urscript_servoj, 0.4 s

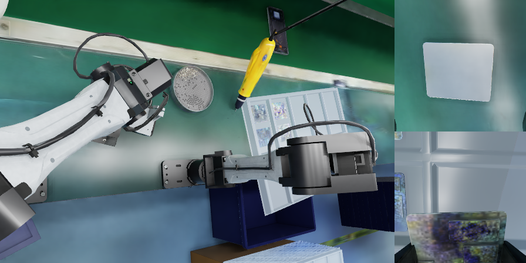R joints -90 83 55 -53 -2 -11, 7 -502 81, 4 -16 -99, -98 -20 -1, 57. L joints -55 77 46 -47 -1 50, 144 24 65, 13 -17 -98, -96 25 -16, 88. Camera 4 196 702, 13 -53 -84, -8 -85 53
servoj([-1.5709, 1.4520, 0.9625, -0.9194, -0.0413, -0.1969]) # right
rq_move(107) # right
servoj([-0.9667, 1.3380, 0.8038, -0.8241, -0.0088, 0.8677]) # left
rq_move(26) # left

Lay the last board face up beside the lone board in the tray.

servoj([-1.5988, 1.5039, 0.9817, -0.8819, -0.0074, -0.1856]) # right
rq_move(121) # right
servoj([-0.9670, 1.3323, 0.8015, -0.8220, -0.0076, 0.8675]) # left
rq_move(25) # left
